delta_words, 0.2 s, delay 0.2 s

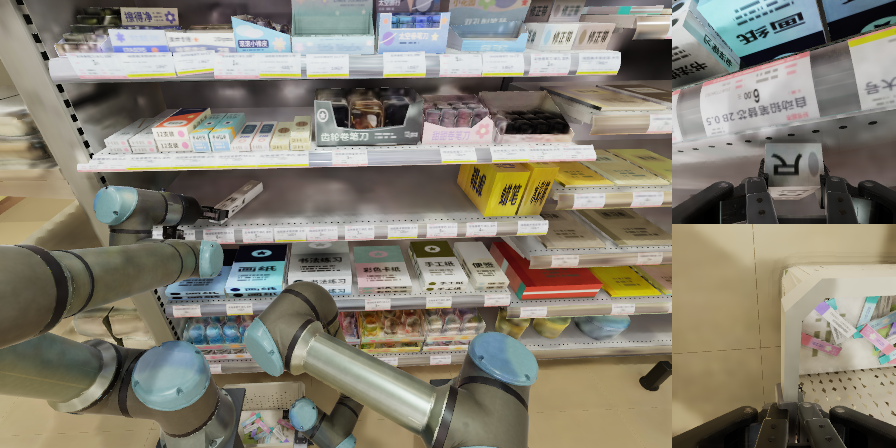R -129 1163 527, -13 91 40, -99 -12 -3, 4. L -338 472 756, 29 55 78, -94 0 35, 37. Camera 1316, 0 56 83, 100 1 0

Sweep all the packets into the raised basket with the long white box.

R down 4 tipaway 0 close 4 L right 0 tipaway 0 close 37
